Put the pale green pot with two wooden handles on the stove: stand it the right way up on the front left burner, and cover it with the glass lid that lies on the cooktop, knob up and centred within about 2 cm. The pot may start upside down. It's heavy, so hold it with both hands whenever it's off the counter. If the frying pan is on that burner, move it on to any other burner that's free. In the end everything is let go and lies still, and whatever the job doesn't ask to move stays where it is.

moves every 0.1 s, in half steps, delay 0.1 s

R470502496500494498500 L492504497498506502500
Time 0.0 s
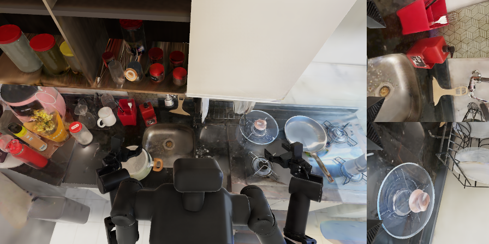C560 R626772369476557578595497531103e607749244 L434775378528557577594499466103e438766258

R439506495498488498500 L483506493496512504500
R425510492496484498500 L475510490495514508500
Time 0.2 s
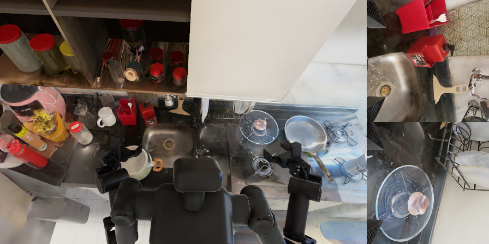C560 R622772369474557578594497534103e607749243 L434775378530558576593500463103e436766258

R451510494498490498500 L483508493497510506500e457484489
R451508494498490498500 L483508493496510504500e457482489
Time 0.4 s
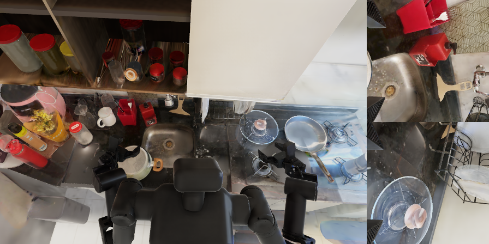C560 R615773369471558576592497538103e607749242 L432775377533559574591501459103e432765258

R437510491496488498500 L477510490497512506500
R425510490496484496500 L473510488497514508500
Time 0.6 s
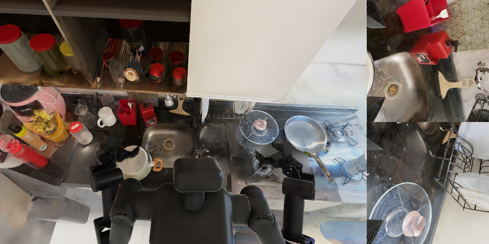C560 R610773368468558575591496542103e606748242 L431776377535560572589502455103e428763257

R449508494498490498500 L483508491496510504500
R449508494498490498500 L481508494494510504500
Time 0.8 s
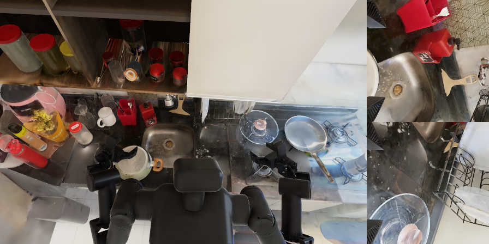C560 R603774368465559572589496546103e606748241 L429777376537562570587504451103e424762256

R437510491496486498500 L481508492495514506500
R425510490496484496500 L475510490497514508500
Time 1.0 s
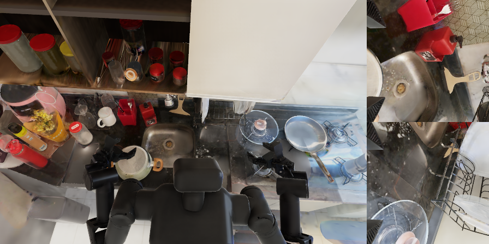C560 R598774367463560571587496549103e607748241 L427777375539563567584504447103e421761257

R451508494498490496500 L483508491496508504500
R449508492498490498500 L483510491496508504500e469482494
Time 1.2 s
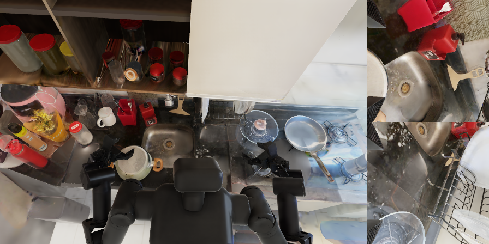C560 R592775367460561568584495553103e607747241 L425778374540565564582506443103e418759256

R437510491498488498500 L483508491497514506500e464478497
R425510490496484498500 L475512488495514508500
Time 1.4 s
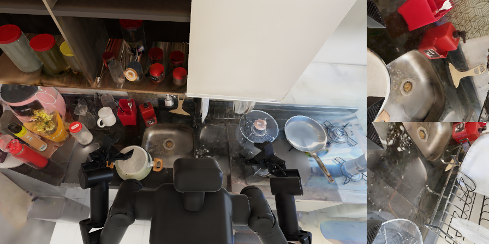C560 R586776366458562567583495556103e608747241 L424778374542566562579506440103e416757256

R451508492498488498500 L483508493496510504500
R452502496500488498500 L483508493496510504500
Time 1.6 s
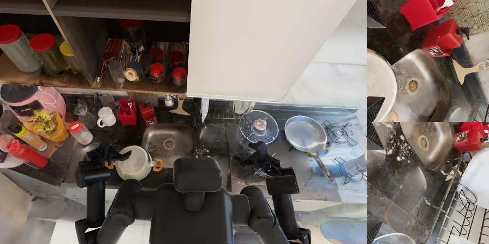C560 R580777365455563564580495560103e609747242 L422779373544568559576507436103e413756256

R437506495498488496500 L481508492496512504500
R423506494498484496500 L477510490495514506500
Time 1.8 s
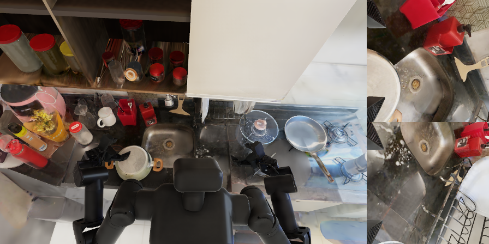C560 R575778364454564562577495563103e610747243 L421780372545569557573508433103e411754256

R448500498500488498500 L483508493496510504500
R450502498500490498500 L485508493496510504500
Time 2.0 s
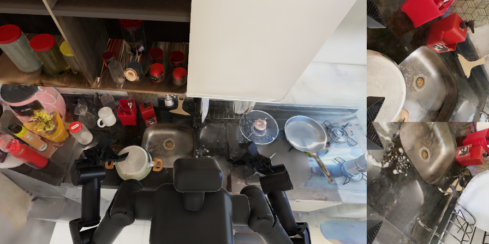C560 R568778364451565559574495567103e611747246 L419781371546571554570508429103e408753257

R438506497498488498500 L483510489497512506500
R423506494498484498500 L477510490495514506500
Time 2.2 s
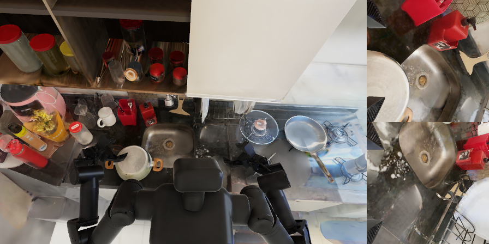C560 R563779363450566556572495570103e612747248 L418781371547572551567508426103e406752257

R450500498500488498500 L485508493496510504500
R450502498500488498500 L484506495496510504500
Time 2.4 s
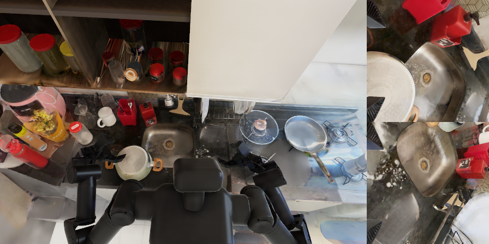C560 R556780363447566553568495573103e613748251 L416782370548573548563508423103e404750258

R438506497500486498500 L483510489497514506500
R425506496500484498500 L479512490497514506500
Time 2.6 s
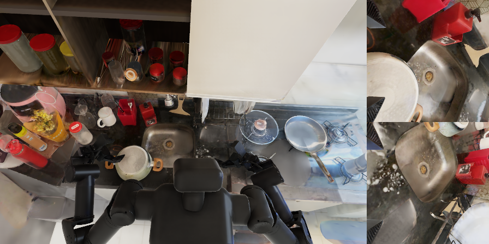C560 R551781362446567551565495576103e614748255 L415783369549575545560509420103e403749258

R452502498500490498500 L485508491496508504500
R450502498500488498500 L485508493496508504500
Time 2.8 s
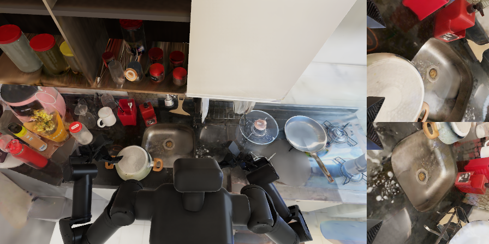C560 R544782362444568548561495579103e614749259 L413784368550576542556509418103e401747259

R438506497500486496500 L483510491497514506500
R428508498500484496500 L481512490495516506500
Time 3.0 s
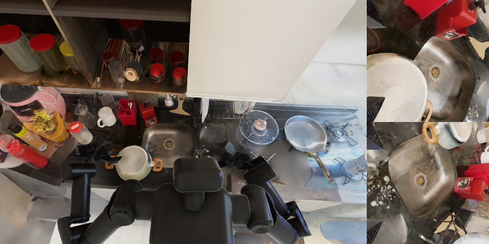C560 R539782361443568545558495581103e614750263 L412784368550577539552509415103e399746260

R452502500500490498500 L487510493496510504500
R452504500500490498500 L487510493496510504500
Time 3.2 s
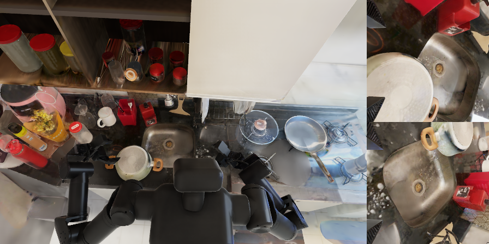C560 R532783360441569542554495584103e614752269 L410785367550579536548509413103e398745261

R438508499498488498500e493508559 L487512489494514504500
R425510496498484498500e486510569 L483514489495514506500
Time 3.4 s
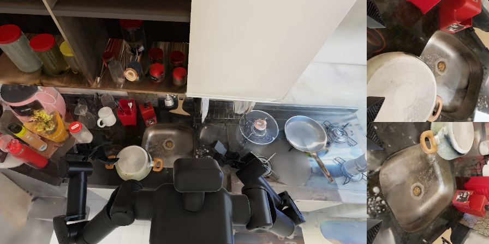C560 R527784360440570539551496586103e613753273 L409786366550580533544509411103e396743262

R454504500500488498500 L488510495496510504500
R452504500500490498500 L487510493496510504500e478476506
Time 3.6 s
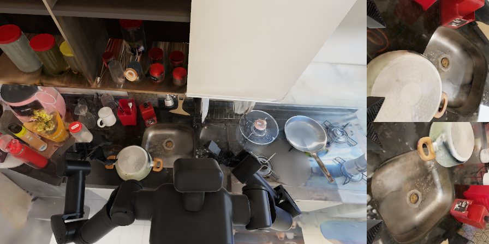C560 R521785359439571535547496588103e612754280 L408788365550581529540508409103e395742263

R440510499500488498500 L485510491496514504500e475470508
R425510496500484498500 L481514488495514506500
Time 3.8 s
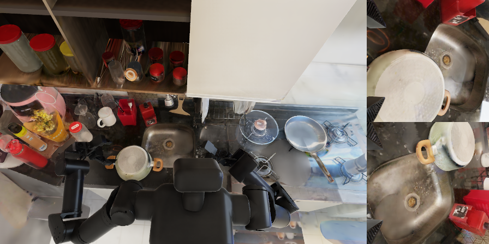C560 R516786359438571533543496590103e610755284 L406788365550582527536508407103e393740264

R452506500500490498500 L487512491496508504500
R452504500500490498500 L489512493496510504500
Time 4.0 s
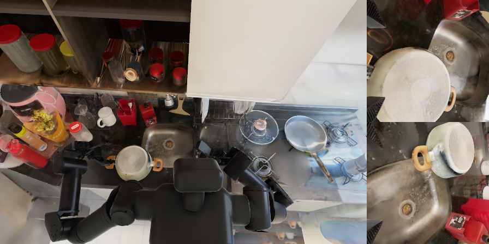C560 R509788358437572529539497592103e607756289 L405789364550583523532508405103e391738265

R440512499500488498500 L487514489495514506500
R425512496500484498500 L483512491495516506500e477468516
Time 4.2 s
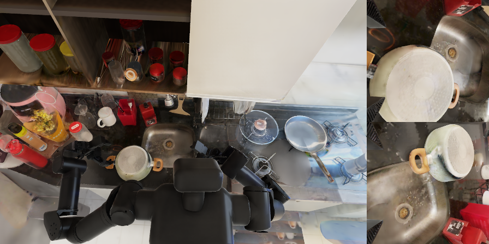C560 R504789358436573527536497593103e604757293 L404791363549585520527507404103e390736266

R452506500500490498500 L488506497498510504500e481472512
R452506500500490498500 L485512491497510506500
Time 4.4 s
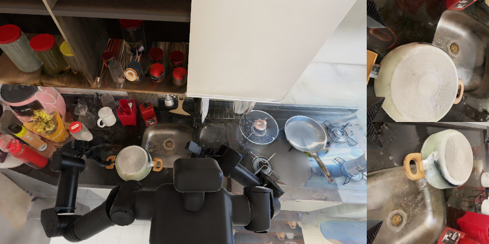C560 R498790357436573523531497595103e600757298 L403791363549586517522507403103e388734267

R440512499498488496500 L485514487495514506500
R427512494498484498500 L483514489495514506500
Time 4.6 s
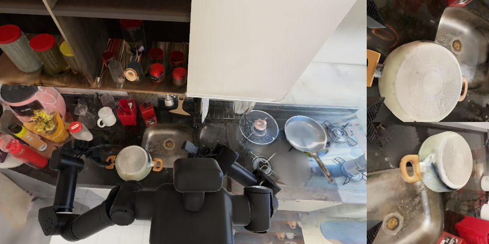C560 R493791357436574520528498596103e597758301 L401792362548587514518506402103e387732268

R452506500500490498500e475492540 L488508495496510504500
R454508500500490498500e473490540 L488508495496510504500e485474515
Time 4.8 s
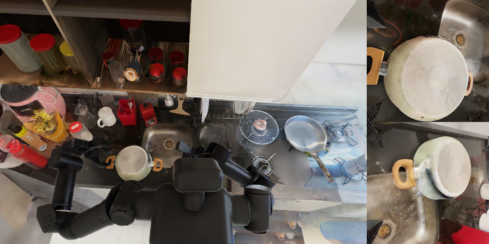C560 R486792356435574516523498597103e592758306 L400794361547588510514504401103e385730270

R442510501500488498500 L485510493497514506500e481468518
R431510496500486498500 L483514489495514506500
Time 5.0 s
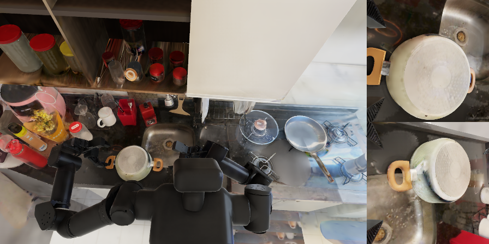C560 R481794356435575514520499598103e590757310 L399794361546589508509504401103e384728271

R452506498500490498500 L489512491496510504500
R460506499500490498500 L492508495498508504500
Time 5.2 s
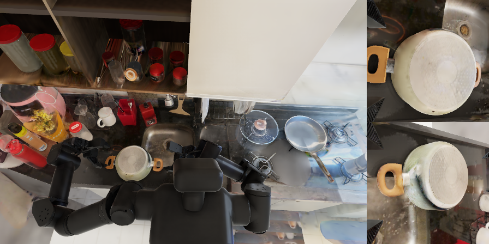C560 R475795355435575511515499599103e585756313 L397796359544590504505503400103e383726273

R462508501500492498500 L490506497498508504500
R464504501500492498500 L490506497498508502500e489478515
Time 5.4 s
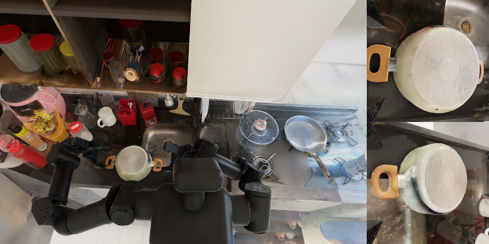C560 R471796355435576508512500599103e582756315 L396797359543590503502502400103e382725274

R472502500500494498500 L492504499498506502500e489478513
R478502502500496500500 L494506495496504504500
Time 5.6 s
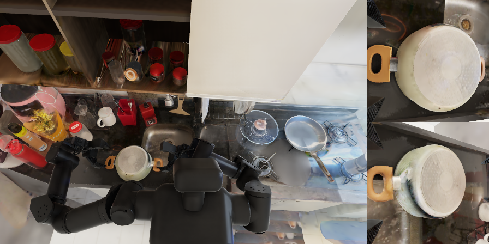C560 R468796355435576506510500600103e579755317 L396797359543590501499502400103e381723275

R482502499500496500500 L498506494
R486502501e495486518 L496504496498504500500
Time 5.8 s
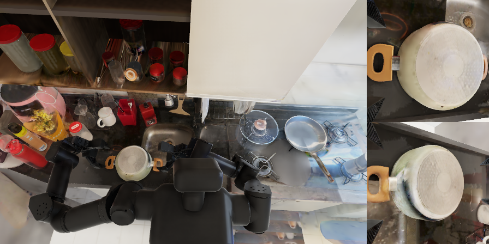C560 R466797354435576505508500600103e578755319 L395797359542591500498501400103e381722276

R486500501502496500500e496486520 L496504496
R491500507 L496502500500502502500
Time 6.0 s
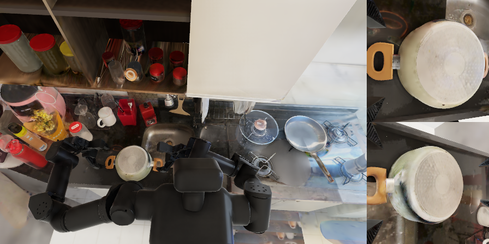C560 R464797354435576504507501600103e577754320 L395798358542591499497500400103e381722277

R490502503 L498500500
R488500501500498500500 L500500500500504502500e495486506
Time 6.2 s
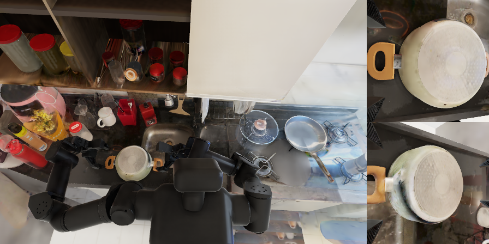C560 R463797354435576504506500600103e577753321 L394798358541591499496500400103e381721277

R490500503 L498500498e495484506
R494500502 L498502496
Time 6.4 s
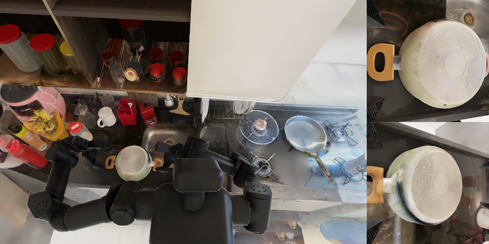C560 R462797354435576503506500600103e576753321 L394798358541591499495501400103e380721277

Re501490510 L498502498
Re503490510 L500502500
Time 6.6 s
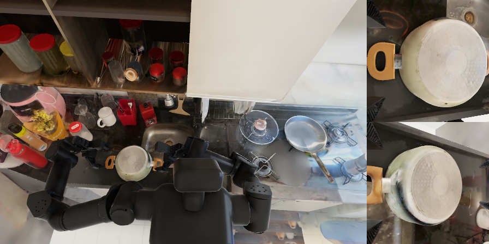C560 R462797354435576503506501600103e576753322 L394798358540591498495500400103e380720278

R502498506
R502500504
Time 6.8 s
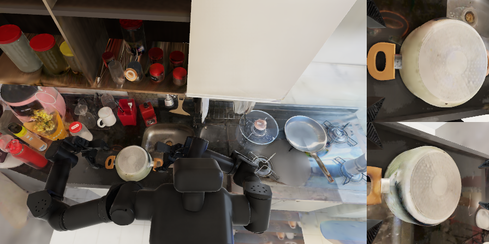C560 R461797354435576503506500600103e576752322 L394798358540591498495500400103e380720278

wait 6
R500530500 L500528500
R500558502 L502556500
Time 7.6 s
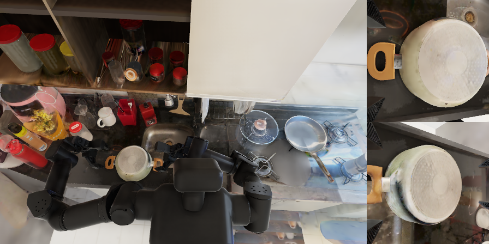C560 R461798355435576504505500600103e576752322 L394799358540591498495501400103e380720278

R506552498498500496500 L502542500
R503546494 L500532504
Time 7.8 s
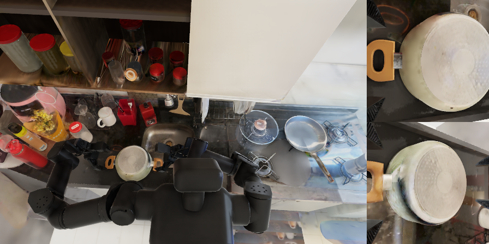C560 R462803355435576504506499600103e577753322 L395805357541591498495500400103e380720280

R496542496 L501536508
R499542492 L500534502
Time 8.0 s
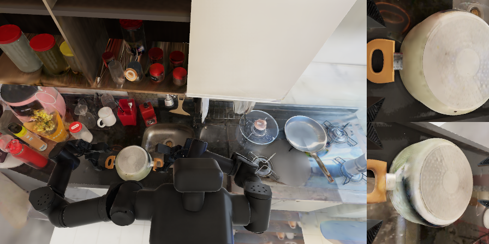C560 R462807356436577504505499600103e577753321 L395809358541591498495500400103e380720281

R497534492 L502524506
R496530494 L503522508
